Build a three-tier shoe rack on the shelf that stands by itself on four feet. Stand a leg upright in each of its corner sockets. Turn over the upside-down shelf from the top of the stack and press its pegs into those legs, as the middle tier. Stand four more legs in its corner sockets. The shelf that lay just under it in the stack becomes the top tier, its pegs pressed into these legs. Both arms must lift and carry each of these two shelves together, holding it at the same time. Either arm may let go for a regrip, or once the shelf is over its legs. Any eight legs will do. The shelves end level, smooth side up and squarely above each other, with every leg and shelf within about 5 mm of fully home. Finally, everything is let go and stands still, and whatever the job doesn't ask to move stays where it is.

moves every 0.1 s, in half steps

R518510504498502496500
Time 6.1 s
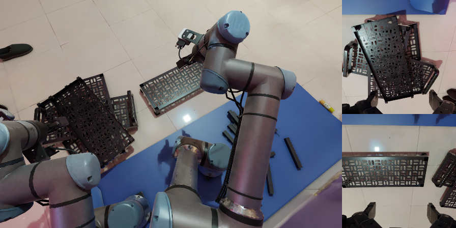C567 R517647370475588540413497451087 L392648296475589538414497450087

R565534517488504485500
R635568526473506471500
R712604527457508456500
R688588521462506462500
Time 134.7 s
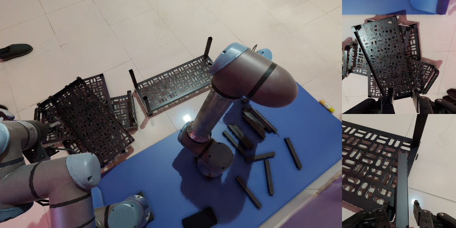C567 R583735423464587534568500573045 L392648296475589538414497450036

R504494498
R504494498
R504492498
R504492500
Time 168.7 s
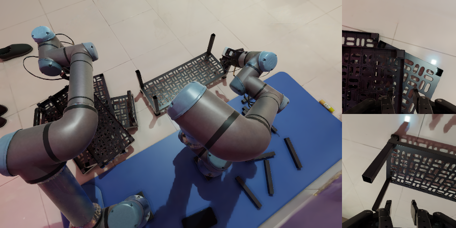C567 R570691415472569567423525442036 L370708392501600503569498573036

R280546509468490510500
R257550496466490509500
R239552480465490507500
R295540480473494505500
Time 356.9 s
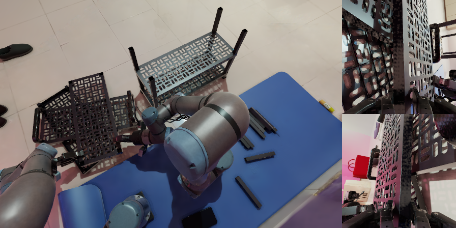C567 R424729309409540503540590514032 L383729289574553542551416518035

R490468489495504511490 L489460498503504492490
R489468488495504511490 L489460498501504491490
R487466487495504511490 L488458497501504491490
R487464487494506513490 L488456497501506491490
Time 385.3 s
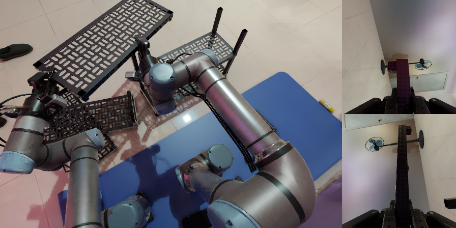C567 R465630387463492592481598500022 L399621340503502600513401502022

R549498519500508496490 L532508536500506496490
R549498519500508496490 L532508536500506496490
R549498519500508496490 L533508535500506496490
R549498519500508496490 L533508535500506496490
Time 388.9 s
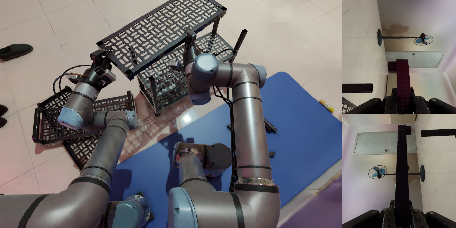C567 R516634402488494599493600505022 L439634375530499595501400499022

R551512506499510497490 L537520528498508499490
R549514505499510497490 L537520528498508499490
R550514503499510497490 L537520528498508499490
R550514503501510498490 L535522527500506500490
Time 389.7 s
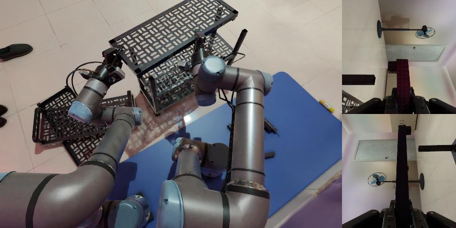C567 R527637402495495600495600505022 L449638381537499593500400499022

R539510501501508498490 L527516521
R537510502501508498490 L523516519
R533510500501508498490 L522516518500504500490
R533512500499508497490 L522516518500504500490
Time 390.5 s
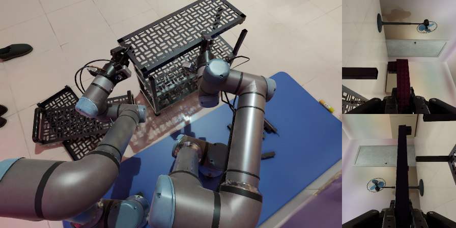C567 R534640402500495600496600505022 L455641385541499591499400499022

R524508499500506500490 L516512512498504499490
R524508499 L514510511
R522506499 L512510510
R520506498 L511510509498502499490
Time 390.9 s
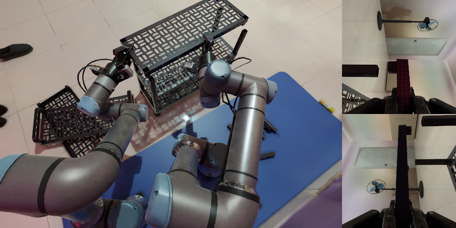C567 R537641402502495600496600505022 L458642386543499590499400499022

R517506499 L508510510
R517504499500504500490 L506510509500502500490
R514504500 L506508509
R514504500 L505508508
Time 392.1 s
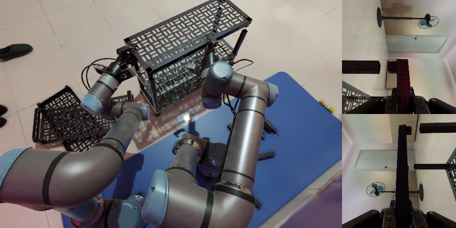C567 R540642402504495600497600505022 L461644388545499589499400499022

R512504500500504500490 L503506507
R510502499 L501506506
R509502501 L500506504
R507502500 L498506503
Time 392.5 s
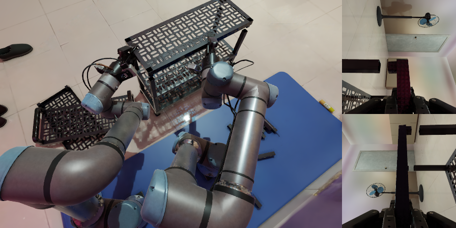C567 R541643402505495600497600506022 L462644388546498589499400499022

R504502500 L498506503
R504502500 L496504502
L496504502
L496504502
L496504502
L496504502
L496504502
L496504502
L496504502
L496504502
L496504502
R504504500 L495506504
R503506502 L495508504
R503508502 L497508505
R503510502 L497510505
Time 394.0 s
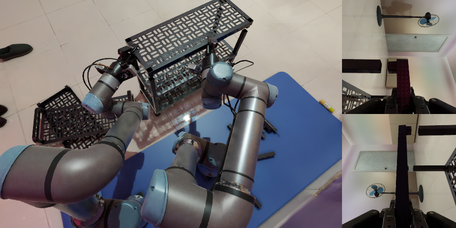C567 R541643402506495600497600505022 L462645389546498589499400499022

R503508502 L495508504
R503508502502502501490 L495508504
R503508502 L495508504501500503490
R503510502 L495508504
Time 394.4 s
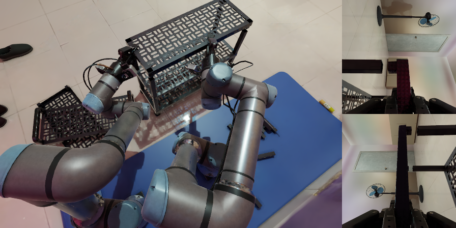C567 R541644402506494600496600506022 L462645389546498589499400499022

R503510502 L495508504
R503510502 L495508504
R503508502 L495508504
R503508502 L495508504
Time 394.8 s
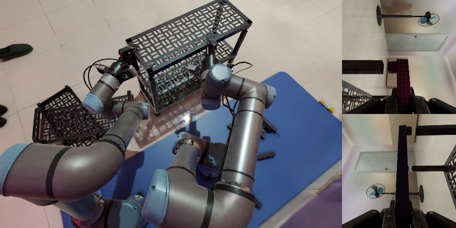C567 R541645402506494600496600506022 L462646389547499588500400498022

R503508502 L495510504
R503508499 L496510502
R503510499 L496510502
R503510499 L496512502
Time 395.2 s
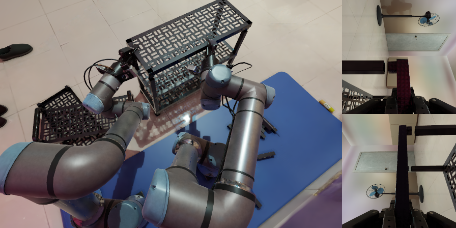C567 R541646402506494600496600506022 L462646390547498588500400498022

R503508499 L494510501
R503506499 L494508501
R502504501 L494508501
L494506501
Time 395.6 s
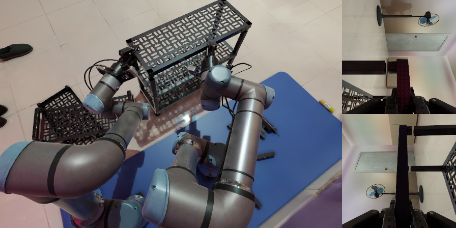C567 R541647402506494600496600506022 L462647390547498588500400498022

L494506501
L494506501
L497506501
L497504501
L497504501
L497504501
L497504501
L497504501
L496504500
L496504500
L496506500
R503502499 L496508500
R503504499 L496510500
R503506499 L496512500
R503506499 L496512500
R503508499 L496512500
R503508499 L496512500
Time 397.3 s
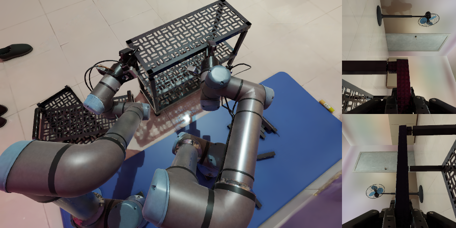C567 R541648402506494600496600506022 L462648389547498588500400498022

R503508499 L496512500
R503508499 L497512501
R503508499 L496512502
R503508499 L496512502
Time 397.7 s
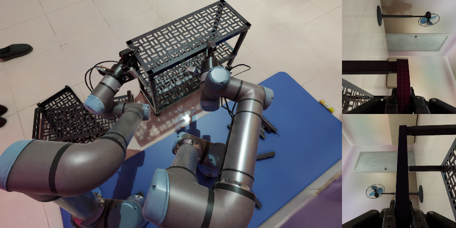C567 R541649402506494600496600506022 L462649389547498588500400498022

R503508499 L496512502
R502508501 L496514500
R502508501 L496514500
R502508501 L496514500
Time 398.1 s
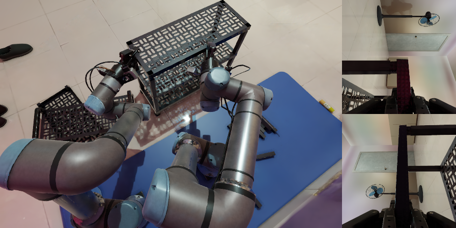C567 R541649402506494600496600506022 L462650389547498588500400498022

R502508501 L496514500
R503508499 L497512501
R503506499 L497510501
R503504499 L496510502
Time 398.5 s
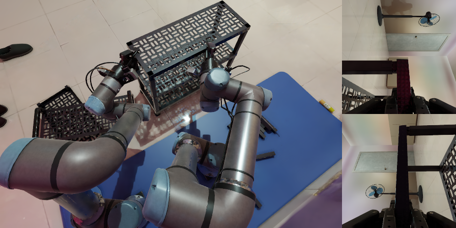C567 R541650402506494600496600506022 L462650389547498588500400498022

R504502500 L496508502
L496506502
L497506501
L497506501
L497506501
L497506501
L496506502
L494506501
L494506501
L494506501
L494506501
R502502501 L496508502
R502504501 L496510502
R503506499 L496510502
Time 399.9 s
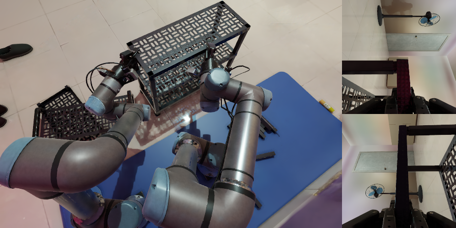C567 R541651402506494600496600506022 L462651389547498588500400498022

R503506499 L494512501
R503506499 L496512500
R503506499 L496512500
R502508501 L496514500
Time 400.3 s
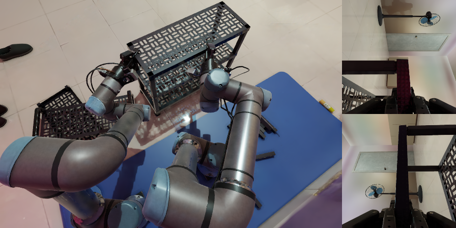C567 R541651402506494600496600506022 L462652389547498588500400498022

R502506501 L496512500
R502508501 L496514502
R502508501 L496514502
R503508499 L496514502
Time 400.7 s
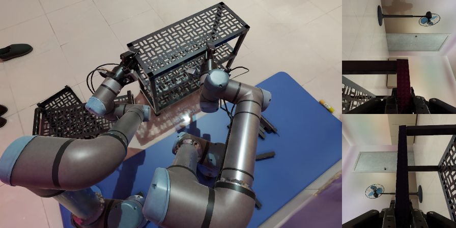C567 R541652402506494600496600506022 L462652389547498588500400498022

R503506499 L496514502
R503506499 L497512501
R503504499 L497510501
R503504499 L497510501
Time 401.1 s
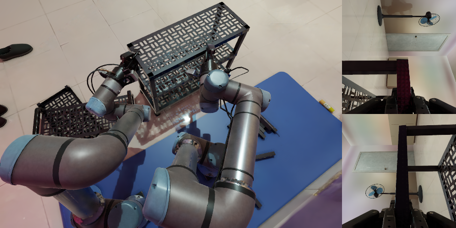C567 R541652402506494600496600507022 L462653389547498588500400498022

R503504499 L496510502
R503504499 L496510502
R503504499 L496510502
R503504499 L496510502
R503504499 L496510502
R503504499 L496508502
R503504499 L496508502
R503504499 L496508502
R503504499 L496508502
R503504499 L496508502
R503504499500500500524 L496508502498498499525
R503504499500500500524 L496508502498498499525
R503504499500500500524 L496508502498498499525
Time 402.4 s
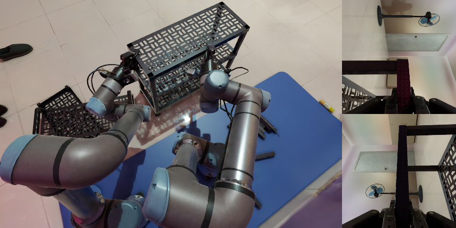C567 R541652402506494600496600507022 L461653390546498589500400498027

R503504499499500502524 L497508501498498499525
R500502500500500500523 L498508499498500499517
R500500500500500500507 L500506500
L500504500
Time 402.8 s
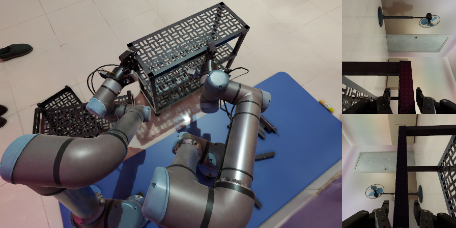C567 R542653402506494600496600507046 L461654390546498589499400498047

hold
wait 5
R499500490 L494500491
R501500479 L490500482
R501502472 L485500474
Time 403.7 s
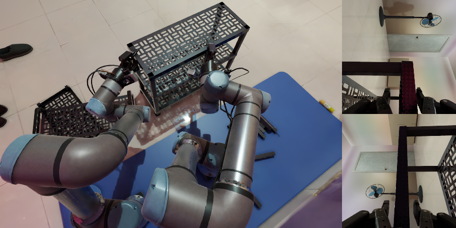C567 R542653401506493600496600507045 L461655389546499589499400499048

R503502469 L483496471
R504502467 L483494471
R505502470 L485494472
R504502474 L487494475
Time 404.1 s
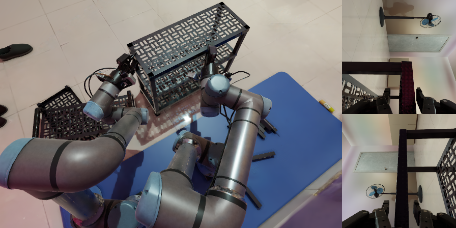C567 R542653398506493600497600507045 L459655386546499589499400499048

R503502476 L488496478
R502502478 L489496479
R503502480 L488496481
R503500480 L490496482
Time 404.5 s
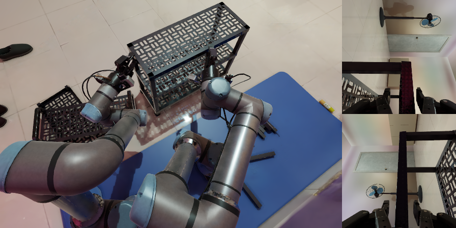C567 R542653395506493600497600507045 L457655383546499589499400499048

R502500482 L490494482
R502500485 L491494485
R502502485 L492494486
R501502487 L492496486
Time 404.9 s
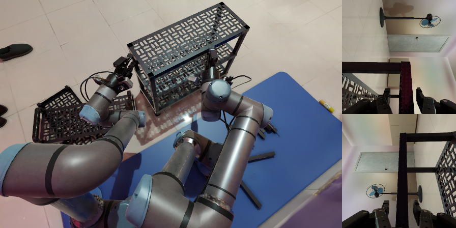C567 R542653393506493600497600507045 L456654382546499589499400499048

R503502488 L494496487
R502502489 L495496490
R501502491 L495496490
R501502491 L495496490
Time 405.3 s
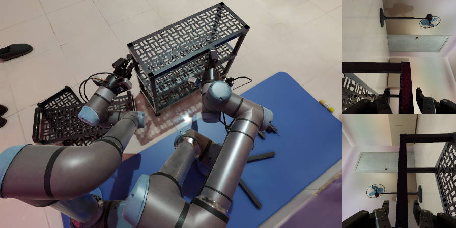C567 R543653391506493600497600507045 L455655381546499589499400499048

R501502491 L495496490
R501500491 L496496491
R501500491 L496494491
R503500492 L496494491
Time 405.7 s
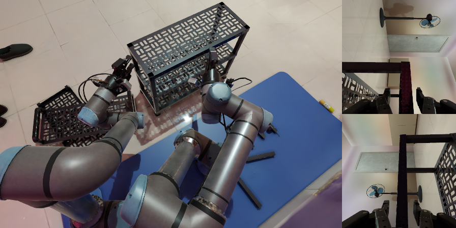C567 R543653390506493600497600507045 L455655380546499589499400499048

R503502492 L496494491
R503502492 L495496492
R501502491 L495496492
R500502493 L495496492
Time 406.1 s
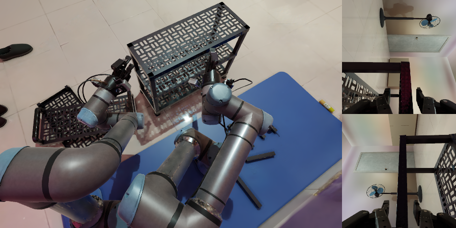C567 R543653389506493600497600507045 L454655379546499589499400499048

R501500494 L497496493
L499496494
L499496497
L499496497
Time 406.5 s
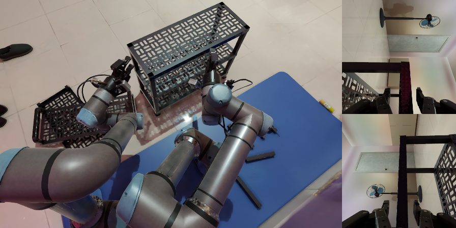C567 R543653389506493600497600507045 L454654378546499589499400499048

L499496497
L499496497
hold
hold
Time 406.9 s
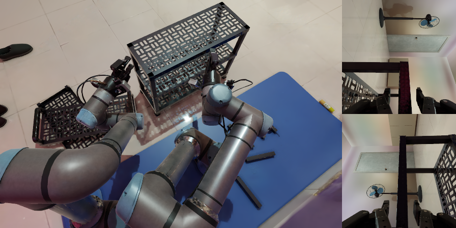C567 R543653389506494600496600507045 L454654378546498589499400498048

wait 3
L504502490500502500500
L508502479500504500500
L513500468500508500500
L516500460500510500500
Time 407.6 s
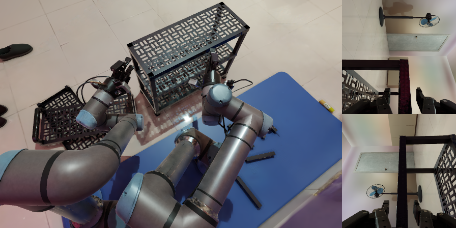C567 R543653389506494600496600507045 L455654376548498588499400498048

L518500457500510500500
L518500457500510500500
L517500454500510500500
L517500454500510500500
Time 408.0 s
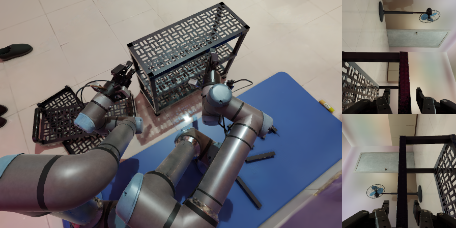C567 R543653389506494600496600507045 L457654371551498586499400499048

L517500454500510500500
L517500454500510500500
L517500458500510500500
L516500460500510500500
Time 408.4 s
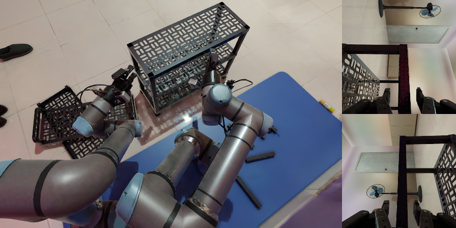C567 R543653389506494600496600507045 L459654365555498584499400499048

L512500465500508500500
L513500468500508500500
L511500471500506500500
L510500473
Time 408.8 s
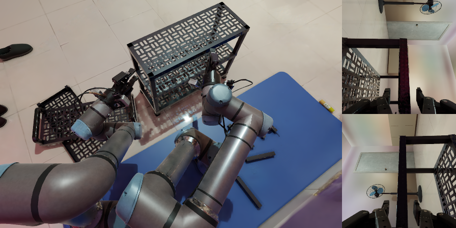C567 R543653389506494600496600507045 L460654361558498582499400499048

L509500475500506500500
L509500478
L508500479
L506500483500504500500
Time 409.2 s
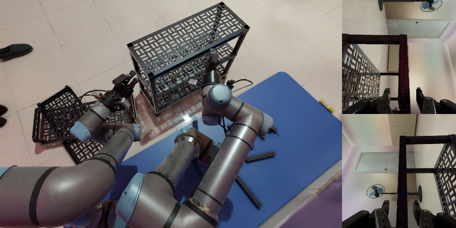C567 R543653389506494600496600507045 L461654359559498581499400499048

L505500484
L506500487500504500500
L506500487
L505500489
